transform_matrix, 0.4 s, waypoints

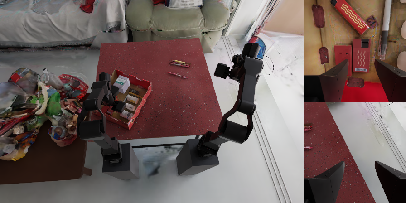R 308 -386 221, 45 -23 -86, -45 -89 1, 50. L 279 265 49, 13 8 -99, -47 -87 -14, 43. Camera -174 43 879, 49 -2 -87, -6 -100 -1
right matrix: 0.773 -0.448 0.449 0.308 -0.383 -0.894 -0.233 -0.386 0.506 0.008 -0.863 0.221; gripper: 0.050
left matrix: 0.873 -0.470 0.130 0.279 -0.482 -0.872 0.083 0.265 0.075 -0.135 -0.988 0.049; gripper: 0.043

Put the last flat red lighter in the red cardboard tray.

right matrix: 0.773 -0.447 0.450 0.308 -0.382 -0.894 -0.233 -0.386 0.506 0.008 -0.862 0.221; gripper: 0.051
left matrix: 0.873 -0.469 0.136 0.258 -0.482 -0.872 0.083 0.262 0.079 -0.138 -0.987 0.151; gripper: 0.046
